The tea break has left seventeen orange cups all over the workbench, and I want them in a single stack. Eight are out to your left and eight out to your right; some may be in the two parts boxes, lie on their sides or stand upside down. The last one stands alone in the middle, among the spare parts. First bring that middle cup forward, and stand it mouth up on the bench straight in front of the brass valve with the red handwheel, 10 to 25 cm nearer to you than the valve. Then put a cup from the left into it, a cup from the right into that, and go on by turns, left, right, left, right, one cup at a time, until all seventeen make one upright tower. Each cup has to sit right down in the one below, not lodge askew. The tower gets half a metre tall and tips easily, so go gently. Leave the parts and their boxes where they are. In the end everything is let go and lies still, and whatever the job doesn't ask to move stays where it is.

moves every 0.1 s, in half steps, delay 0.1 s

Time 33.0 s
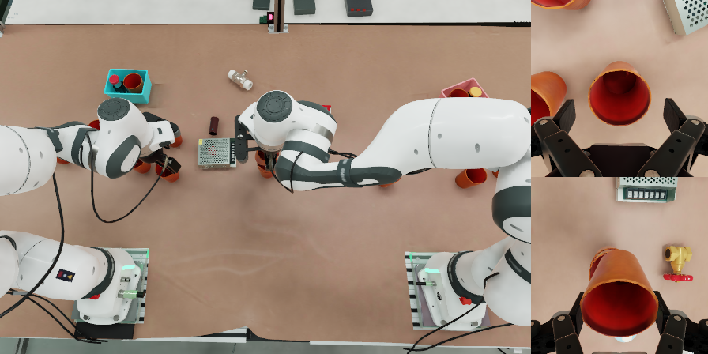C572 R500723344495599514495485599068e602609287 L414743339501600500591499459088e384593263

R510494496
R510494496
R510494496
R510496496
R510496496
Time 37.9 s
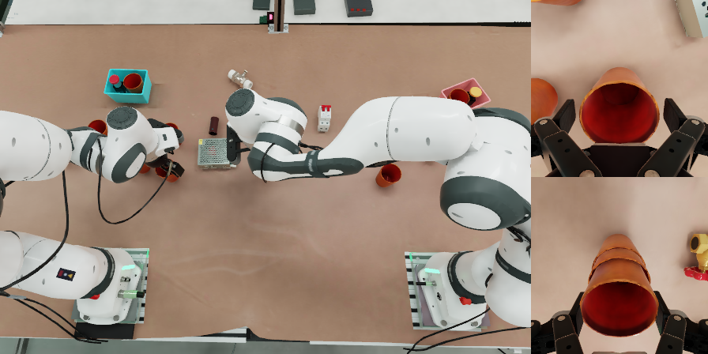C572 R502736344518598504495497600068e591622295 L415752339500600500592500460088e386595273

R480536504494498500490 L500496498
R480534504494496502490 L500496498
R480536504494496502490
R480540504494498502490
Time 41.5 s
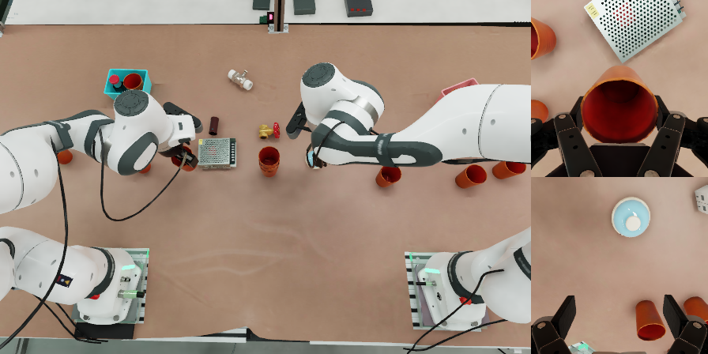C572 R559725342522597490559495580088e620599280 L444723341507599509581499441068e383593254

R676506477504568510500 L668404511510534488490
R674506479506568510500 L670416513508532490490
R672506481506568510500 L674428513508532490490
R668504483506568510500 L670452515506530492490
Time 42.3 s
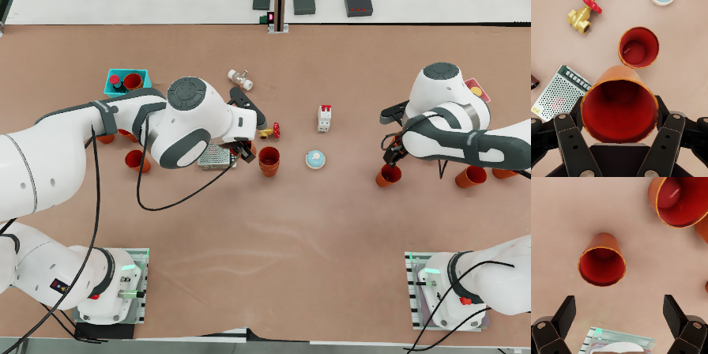C572 R612730338511597479596495529088e641593263 L487705341521597515561499421068e390594261

R664502495510568508500 L599534528502506500490
R662502499510566508500 L574544525
R662502503512564504500 L556548523
R654502507512558502500 L536544521
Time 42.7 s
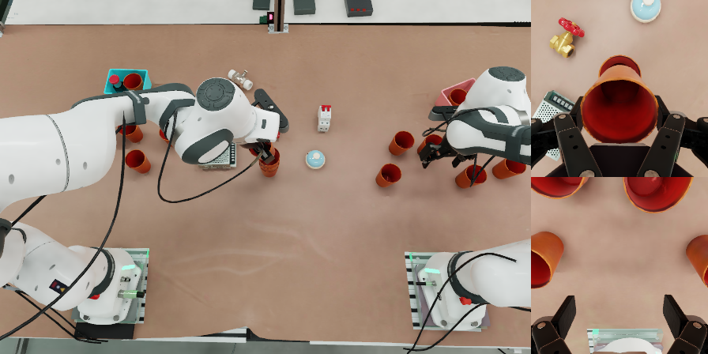C572 R638732335500597478600499494088e646593257 L498710342522597514558499418068e396596270

R644504507512554500500 L524538518
R624506508510544500500 L516526518
R612510510510534498500 L514516516
R594516512508520498500 L512508516
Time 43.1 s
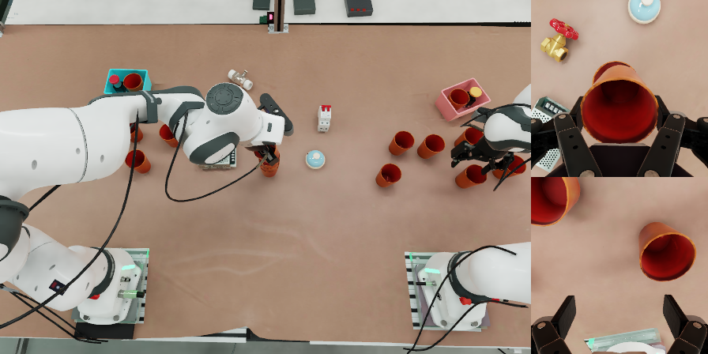C572 R658734334493598480595500469088e649593256 L499715342522597513557498418068e398597274

R582524514506510496500 L510504516
R566534515504502496500 L510502516
R554540515 L510502516
R540542515502496496500 L510504514
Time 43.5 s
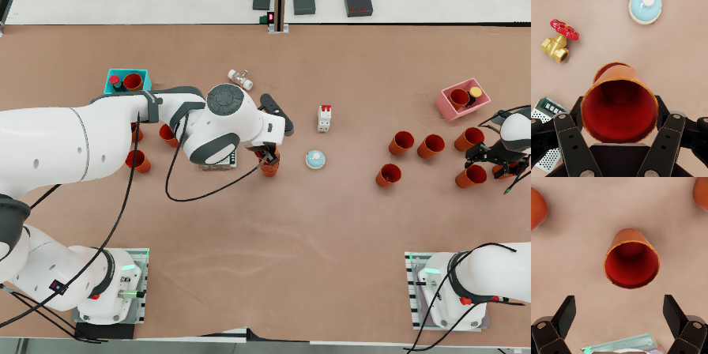C572 R666737333492598483593501463088e650593257 L499715343521597514558499419068e399597275

R530538517502494496500 L508504510
R524530516504494496500 L504506508
R520520518504496498500 L502504504
R518512518504496498500
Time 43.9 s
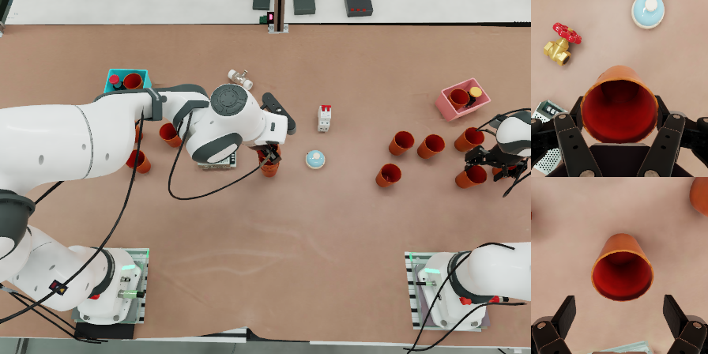C572 R668741332493598482593500463088e650593262 L501716344521597515559499419068e399598276

R516506518504496498500
R516504520506496498500 L498496498
R516504520506496498500 L496496500
R516504520506496498500 L496496500
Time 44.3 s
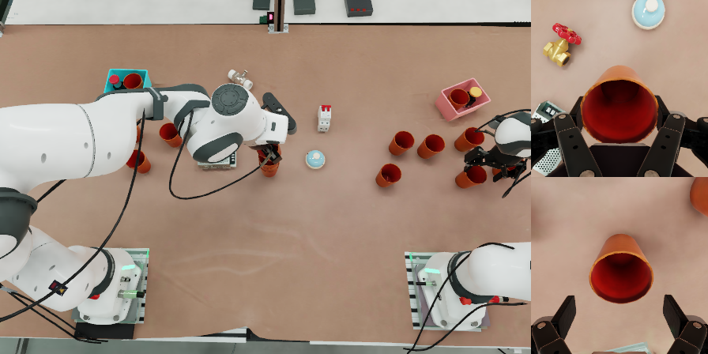C572 R668742333493598482593500464088e650593263 L501716344521597515559499419068e400598277

R514504514 L496496500
R512504510 L496496498
R508502506 L496496498
R504500506 L496496498
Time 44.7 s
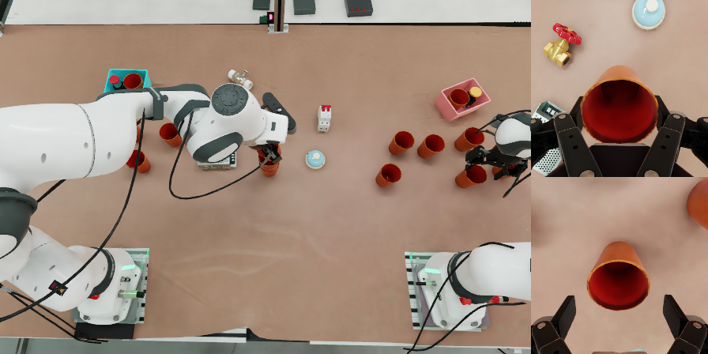C572 R670742334494599484594500465088e650593264 L501716344521597515559499419068e400598277

R502498506 L496496498
R500496506 L496496498
R498498504 L496496498
L496498498
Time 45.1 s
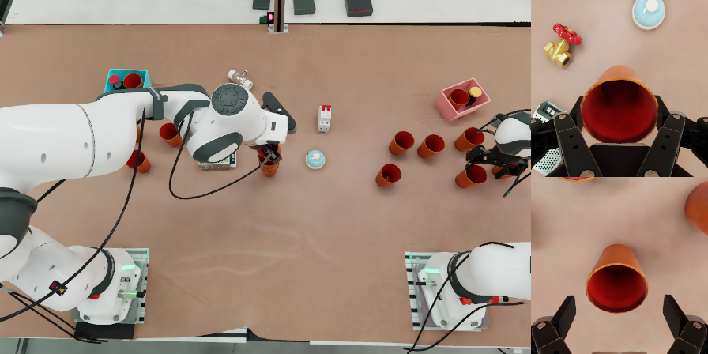C572 R670742335495599484594500465088e650593264 L501716345521597515559499419068e400598277

L496498498
L496500498
L496502498
L496502498
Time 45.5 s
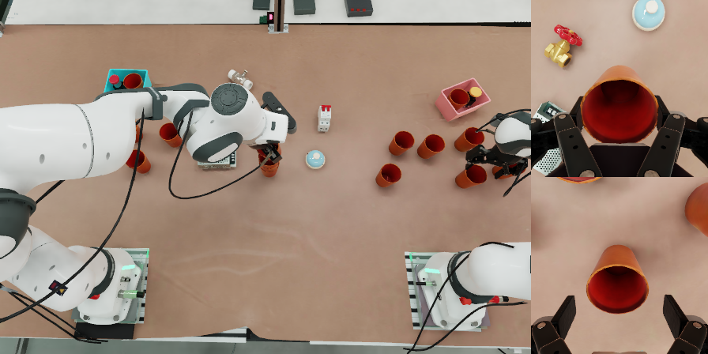C572 R670742335495599484594500465088e650593265 L501716345521597515559500419068e399598276

L496502498
L496502498
L496502498
L496502498
L496502498
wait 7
R502504502 L498504502
R502510504 L498506506
R502512506502500500500 L496508508
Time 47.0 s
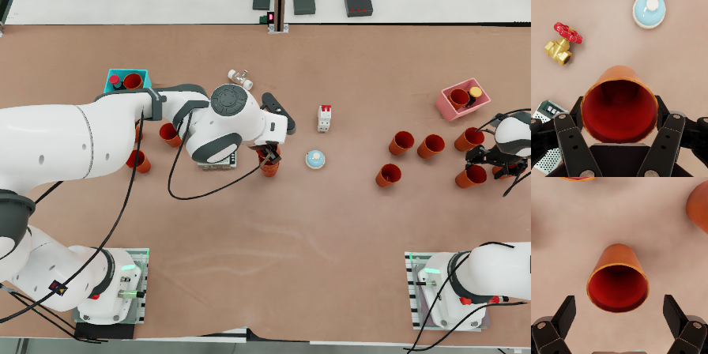C572 R670742335494598484594500465088e650593265 L500716344521597515559500419068e399598276

R504518504 L498510508
R504522506 L498512506
R504522506 L500512504
R504524506 L502514504
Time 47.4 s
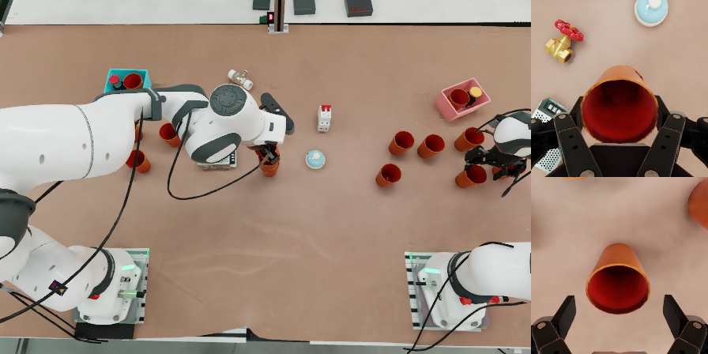C572 R670744334494598483593500463088e649593267 L499717344520597515559500420068e399598276

R502526506 L502516504
R502524506 L504514506
R500526504 L506516506
R500526504 L506518508
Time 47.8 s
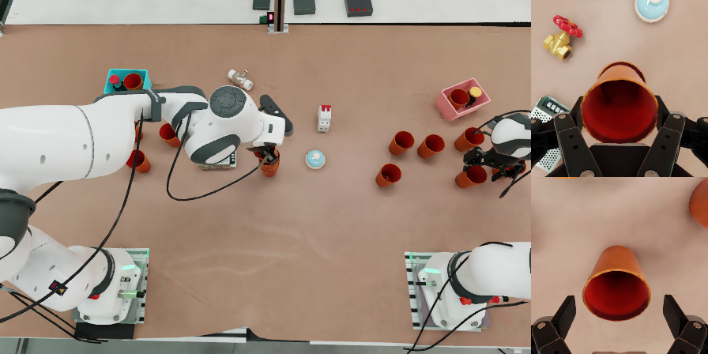C572 R670746334494598483593499463088e649594269 L498718344520597514559500420068e399598276

R500524504504496500500 L506516508
R498524504504496500500 L506518508
R498526502504496500500 L508520508
R498524504506496500500 L508518508
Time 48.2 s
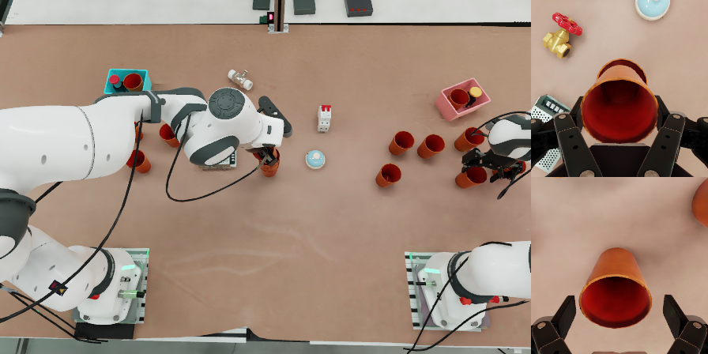C572 R670749334493598483593500463088e649594272 L498719343520597514559500420068e399598276

R498520502504496500500 L512522510498502502490
R498514502504496500500 L514526510496502506490
R496510502504494500500 L516526512494502506490
R496508502504494500500 L522528514492500510490
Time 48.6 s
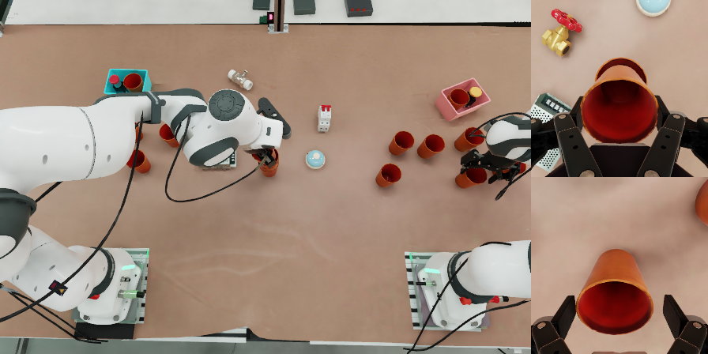C572 R670750334493598482593499462088e649594274 L496721343518597513559500419068e400598277

R496506502504494500500 L528530517490500512490
R496506500 L530528519490500510490
R498506498 L534530517490500510490
R498506496 L534532517490500512490
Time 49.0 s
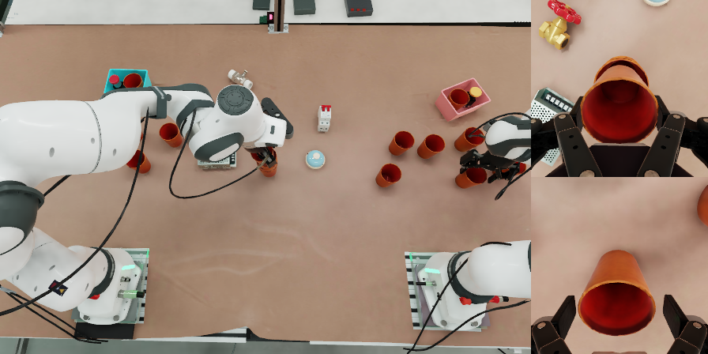C572 R670750334494598482593500464088e649594274 L496723343512599509559500419068e401599280

R498506496 L532530515490500510490
R498506496 L532532515490500510490
R498504496 L532532517490498512490
R500502496 L530532517490498512490
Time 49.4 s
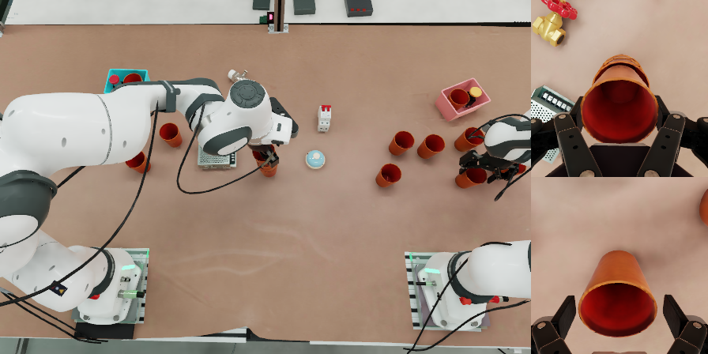C572 R669751334494598483594500465088e649594274 L497725344506600504559500419068e404602284

L532530515492498510490
L532530515494500508490
L530530515494500506490
L528530515494500506490
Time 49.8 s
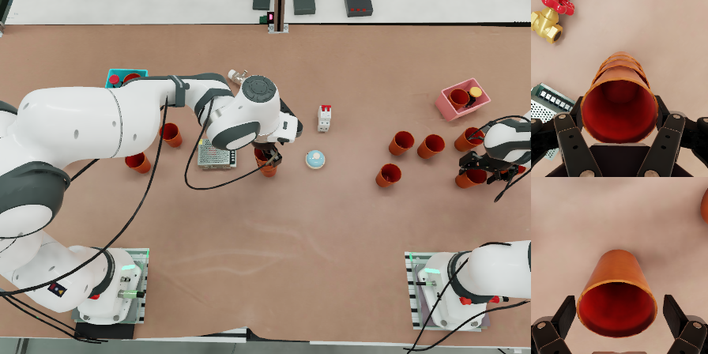C572 R670751333494598484594500465088e649594274 L498727344502600501559500419068e407604287

L526532512496500504490
L524536512
L522534510
L522536510
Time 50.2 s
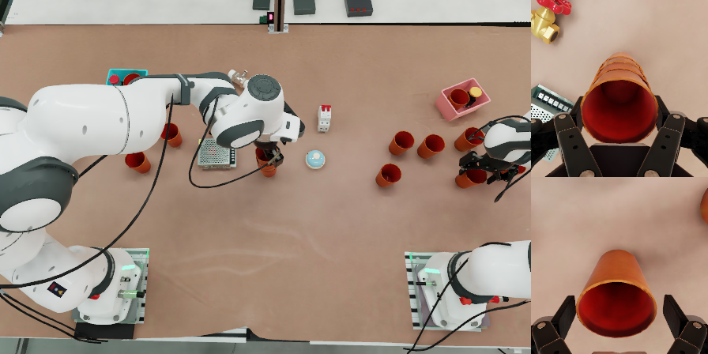C572 R670751333494598484594500465088e649594274 L499729344501600500558499419068e408605289

L522536510
L524536512
L524536512
L524540512
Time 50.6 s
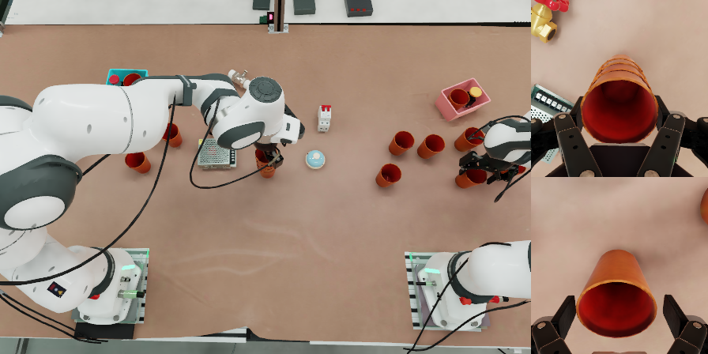C572 R670751333494598484594500465088e649594274 L498731344500600500558500419068e409606290

L524542512
L524548512
R500500500 L500500500
hold
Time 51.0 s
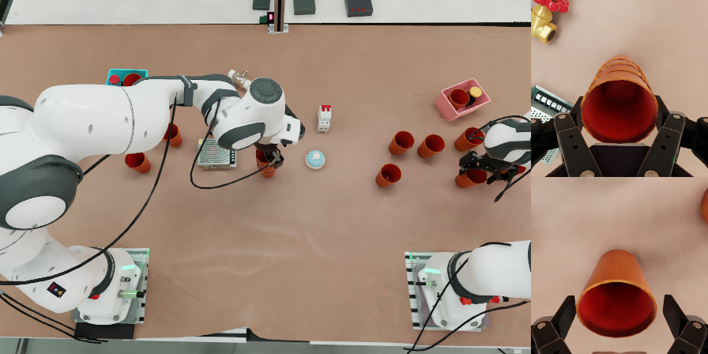C572 R670751333494598484594500465088e649594274 L499730344500600500558500419068e409606290

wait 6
L502504498
L502502498
L504502498
L504502498
R500500500500500500460 L504502498500500500520
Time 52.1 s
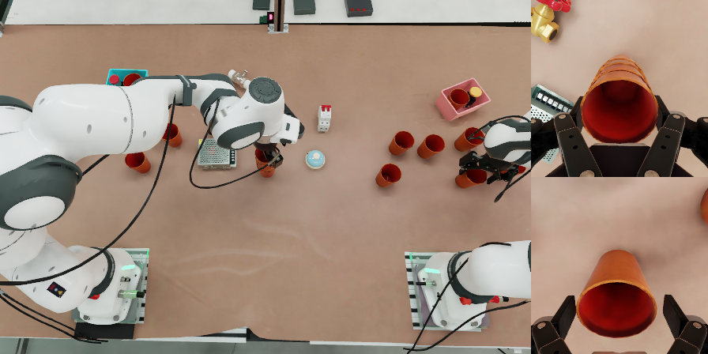C572 R670751334494598484594500465088e649594274 L498731344500600500558500419068e409606290

R500500500500500500460 L504502498500500500520
R500500500500500500460 L504502498500500500520
R500500500500500500460 L504502498500500500514
R500500498500500500460 L504502498
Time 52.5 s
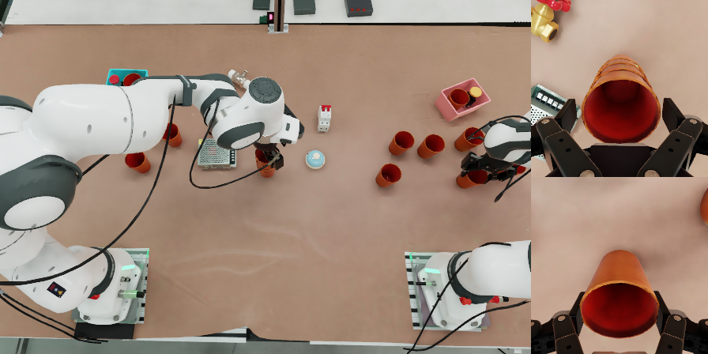C572 R670751334494598484594500465068e649594274 L498731344500600500558500419088e409606290

R500500498500500500460 L504502498
R500500498500500500460 L504502500
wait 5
R500494498 L502496500
R500490498 L502490500
R496466500 L502462500
R494442500 L502434502
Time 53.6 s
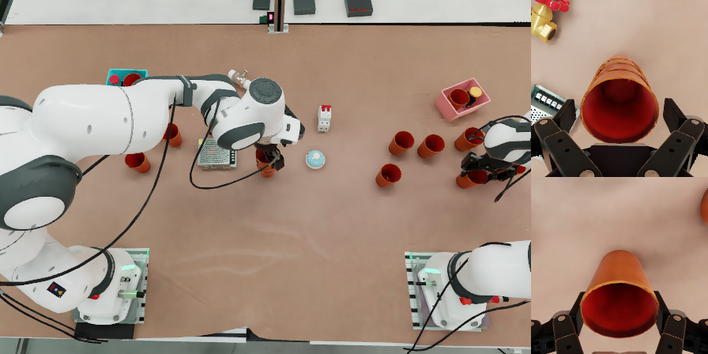C572 R669751334494598484594500465068e649594271 L499730344500600500558500419088e408605289

R456416501502492500490 L472404517500490500500
R420398502504486502490 L441384531498480502500
R374398506506476502490 L389408556498464502460
R342408501508470500490 L353438575498452502460
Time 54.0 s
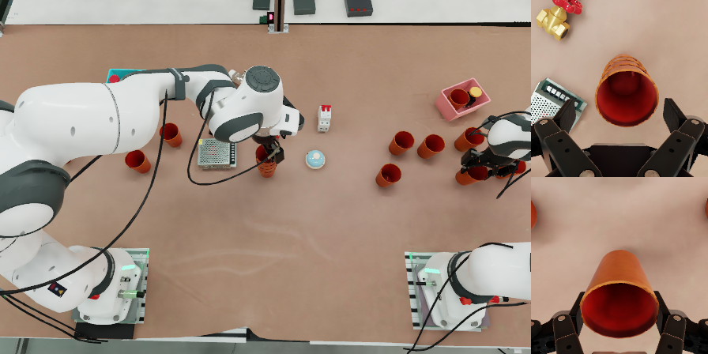C572 R658740336493599485596503474068e649593261 L492717350501600501567500426079e403602286

R324426497508468500490 L326478585498442502460
R318438495508468500490 L314506582498438502460
R318446495506468502490 L316518579498438500471
R320448497506468504490 L326520577500438498482
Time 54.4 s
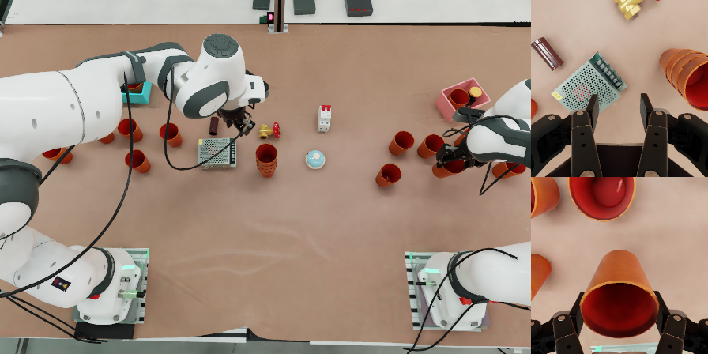C572 R635732337495599489599504490068e648593251 L469717364499600500585501447031e397599284

R322448501504468504490 L330516577500438498500
R322446505504468504490 L334514577500438498500
R320442509504468502490 L336510579500438498500
R316442510504468502490 L338510581500438496500
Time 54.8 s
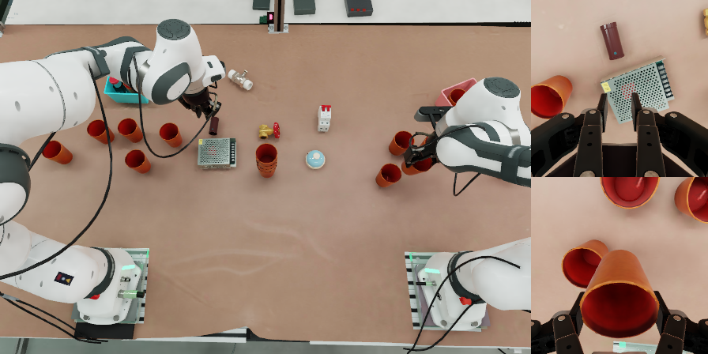C572 R608726337494600493599507509068e647593249 L442721377499600500597501476027e391599285

R314446510502468502490 L338512583500438496500
R312452512502468502490 L340518585500438496500
R310460514500468500490 L344524589500436498500
R308466516498468500490 L348528593500436498500
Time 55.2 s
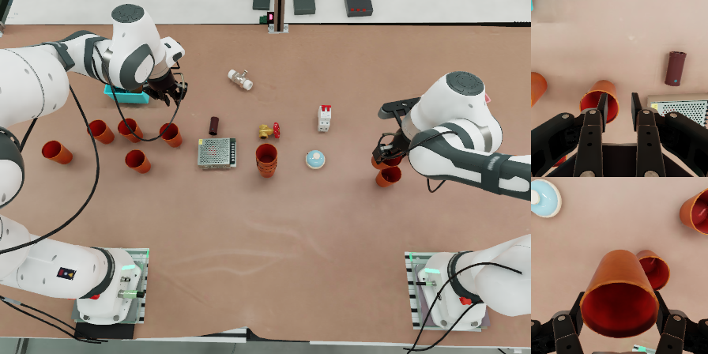C572 R579716338492600499595508531068e643593253 L413723391499600501599501513027e386600290

R304470516498468500490 L354528599498438498500
R300470516496468500490 L356526605498440496500
R300470516496468500490 L364526603498444496500
R300470516498468498490 L372526600498448498500
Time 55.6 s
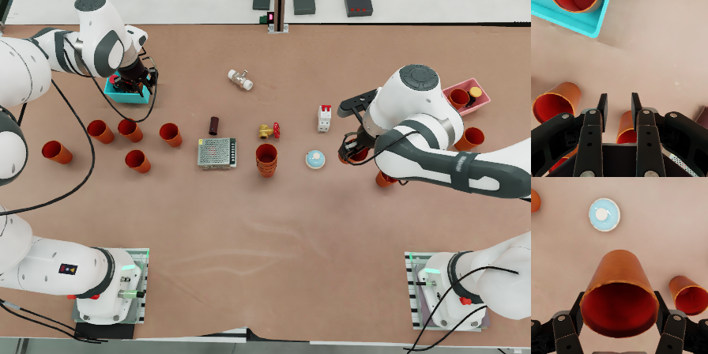C572 R556711339490600501589508545068e636593260 L392727402499600501592500539027e382603296

R308472518500468498490 L388528588498456498500
R314474518500468496490 L405528576496462498500
R330478519500472496490 L423530563496476498500
R340482519500474496490 L435532555496486498500
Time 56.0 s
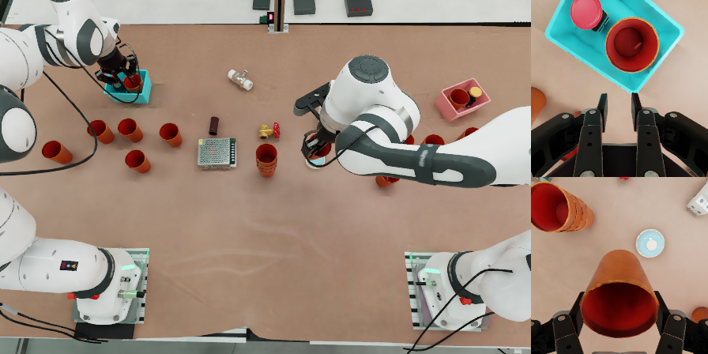C572 R527704340488599502578509561068e625596272 L374732413499600502581500558027e379609306

R358490519500478494490 L453534543496494498500
R372498518500482494490 L465536535
R388508516498490494490 L480534526
R402516514498496494490 L488530520
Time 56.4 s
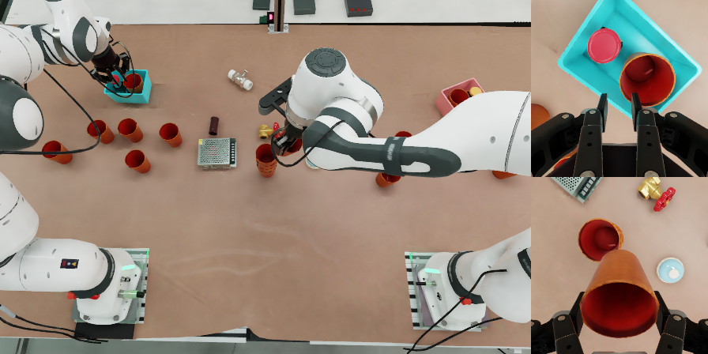C572 R511702341487599502572508569068e617599279 L369736417499600501579500561027e377613311

R422528513496500494490 L494522516
R440536511496502494490 L496514514
R460538509496504494490 L496506514
R474536508498504492490 L496500514
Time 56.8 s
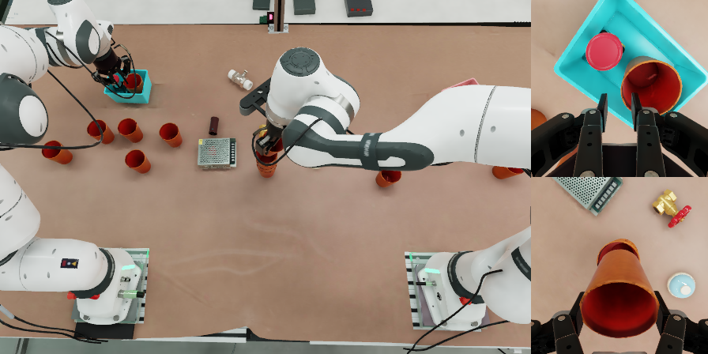C572 R503706342487599501571509570068e611603283 L368740417499600500579501561027e377615313

R480528506500504494490 L496498514
R482522504500504494490 L496498514
R484514504 L496500512
R484512504 L496502506
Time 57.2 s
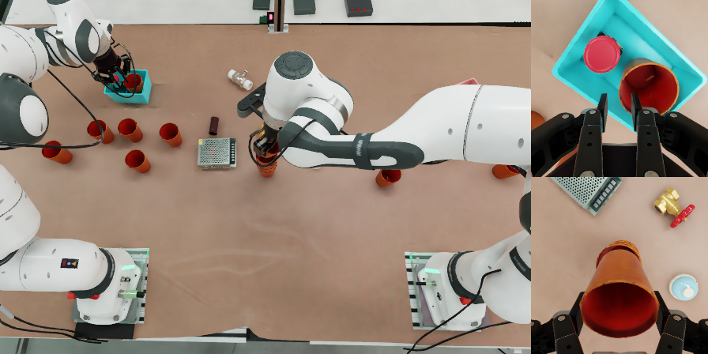C572 R502708342488599501572508569068e609604285 L368739418500600501580500561027e377615313

R484510506 L498502502
R484510506
R484510506 L502500496
R484510506 L502498496
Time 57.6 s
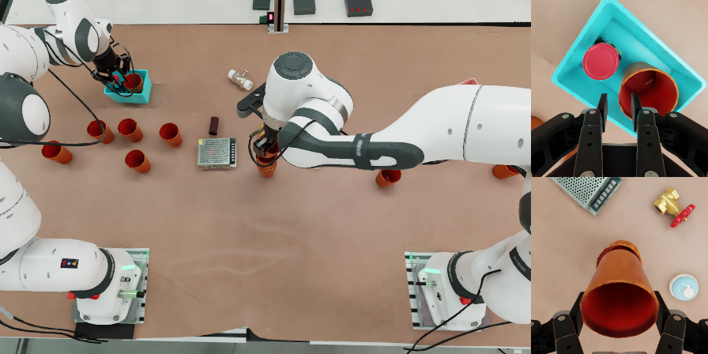C572 R502708342489599501572507569068e608605286 L368740419500600500580500560027e377616314

R484510502 L502498496
R488510500 L502498498
R494506500
hold
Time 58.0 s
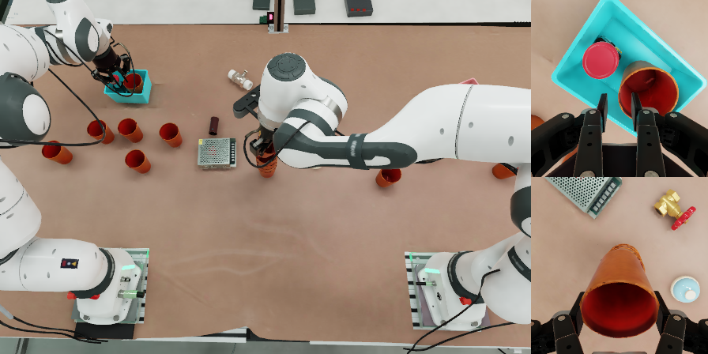C572 R500710343490599501573507568068e607606287 L368740419500600500580500560027e377616314

R504496500
R506494498
R506496498
R506496498
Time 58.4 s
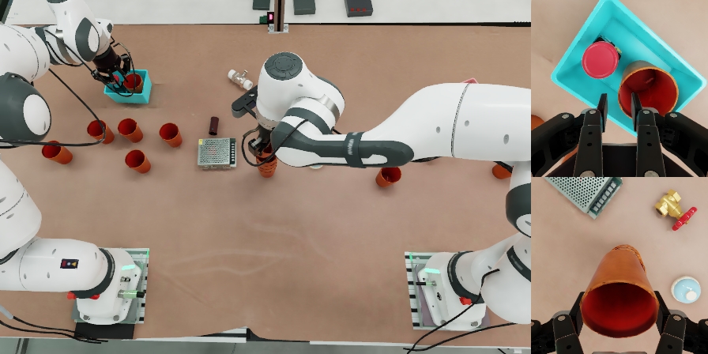C572 R500710343490600501573507568068e606606287 L368740419500600500580500560027e377616314

R506498498
R506498498
R506498498
R506498498
R506498498
R506498498
R506498498
R506498498
R506498498
R506498498
R504500498
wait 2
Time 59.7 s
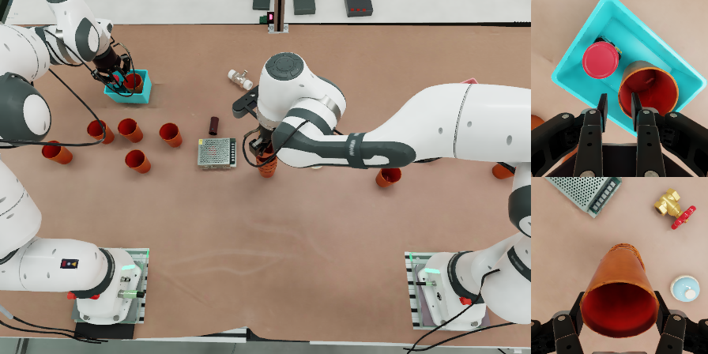C572 R501709342490600501573506568068e607606287 L368740419500600500580500560027e377616314

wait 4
R494502500 L500504500
R490504500500500504490 L500510504502500500500
R488506500 L500514506
R490510500 L500520506
R492512500 L500526506
R492514500 L500528506
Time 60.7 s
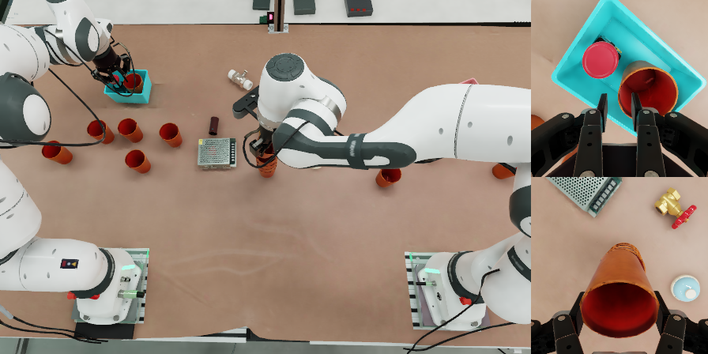C572 R500710342490600501573507568068e607606287 L368740419500600500580500560027e377616314

R494514500 L500532506
R494516500 L500536506
R494514502 L498534508
R494516502 L498536508
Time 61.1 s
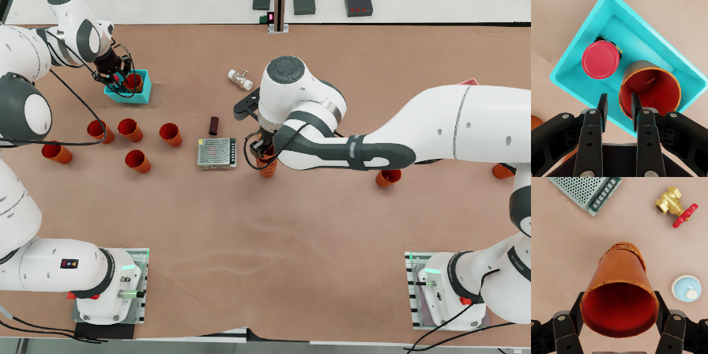C572 R501711342490600501573507568068e607606287 L368742418500600499580500560027e377617315

R494516502 L498536508
R492516502 L500532508
R492516500 L500534508
R492518500 L500534508
